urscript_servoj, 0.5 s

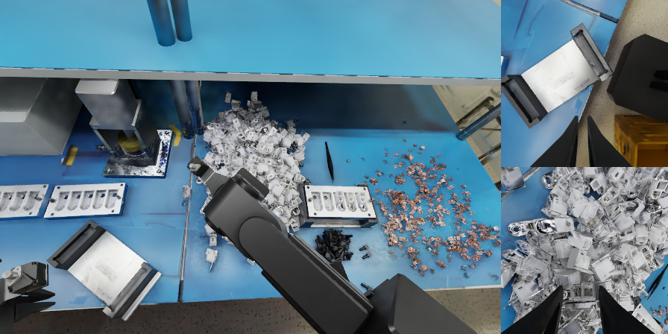R joints -61 14 71 -59 -36 0 71, 623 -96 99, 45 -12 -89, 63 -66 41, 36. L joints 56 -47 -65 88 67 -34 -68, 452 205 133, 11 -32 -94, -94 -34 0, 9. Camera 432 -68 553, 50 -10 -86, -7 -99 8
servoj([-1.0718, 0.2396, 1.2345, -1.0264, -0.6307, -0.0034, 1.2378]) # right
rq_move(164) # right
servoj([0.9757, -0.8237, -1.1345, 1.5368, 1.1616, -0.5886, -1.1836]) # left
rq_move(231) # left

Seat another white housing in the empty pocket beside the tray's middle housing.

servoj([-1.0717, 0.2396, 1.2379, -1.0233, -0.6288, -0.0035, 1.2432]) # right
rq_move(224) # right
rq_move(232) # left
